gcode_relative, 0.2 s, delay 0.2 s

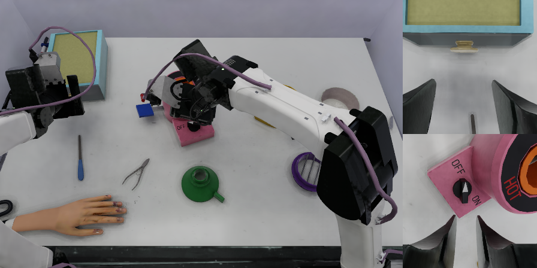R 379 23 114, 31 39 -87, 95 -13 28, 21. L 442 377 80, 79 11 -60, 13 -99 -1, 67. Camera -35 16 727, 51 -1 -86, -1 -100 1

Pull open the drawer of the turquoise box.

T1 G91 G1 X0.0 Y0.0 Z0.0 A0.0 B0.0 C0.0 S22.0
T2 G91 G1 X0.3 Y0.1 Z0.1 A-0.1 B0.0 C-0.1 S65.6
